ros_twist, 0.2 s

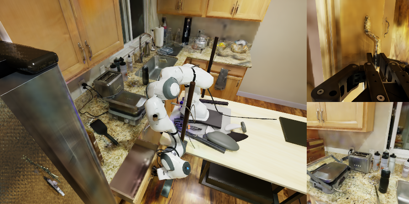R 106 480 -127, 59 -7 -80, -80 1 -59, 13. Camera -88 961 964, 29 -71 -64, -92 -38 0

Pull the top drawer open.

twist: {linear: {x: -0.102, y: 0.002, z: 0.004}, angular: {x: 0.05, y: 0.02, z: 0.04}}
gripper: {position: 0.000}
